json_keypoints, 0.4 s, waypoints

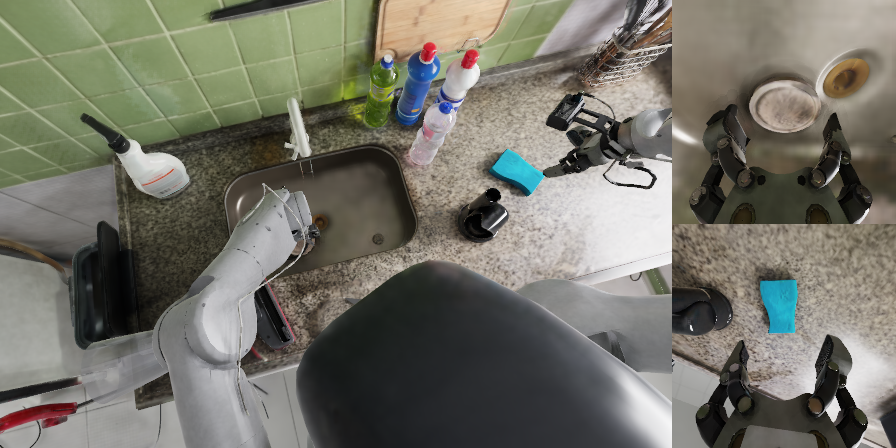R 207 -575 273, 34 9 -94, 25 -97 0, 98. L 430 -17 14, 0 0 -100, -26 -97 0, 107. Camera 191 17 956, 23 -15 -96, -56 -83 0
{"right": {"points": [166.1, -585.4, 385.4, 191.9, -517.8, 273.0, 221.3, -631.8, 272.9]}, "left": {"points": [430.1, -16.4, 134.2, 413.6, -77.9, 14.3, 446.6, 44.5, 14.1]}}

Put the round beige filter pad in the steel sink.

{"right": {"points": [165.8, -585.5, 385.3, 191.6, -517.9, 273.0, 221.2, -631.8, 272.8]}, "left": {"points": [426.3, -10.4, 269.5, 409.6, -72.8, 149.8, 442.9, 50.9, 149.2]}}
